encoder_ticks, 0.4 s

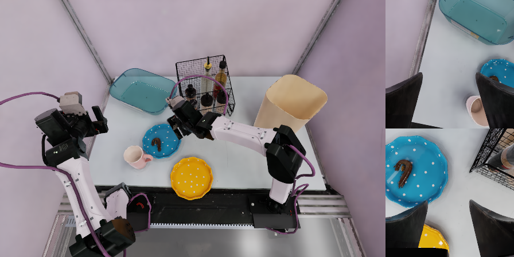R joints 55 107 84 -23 14 9, 305 77 145, 59 43 -69, 62 -78 4, 67. L joints 33 49 56 -37 21 11, 255 408 274, 89 14 -43, 16 -99 0, 85. Camera -124 8 849, 51 3 -86, 1 -100 -3
2671,3264,3005,1786,2202,2156,67,2429,2606,2687,1633,2290,2176,85

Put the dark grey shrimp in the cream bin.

2708,3409,3159,1749,2157,2130,68,2429,2606,2687,1633,2290,2176,86
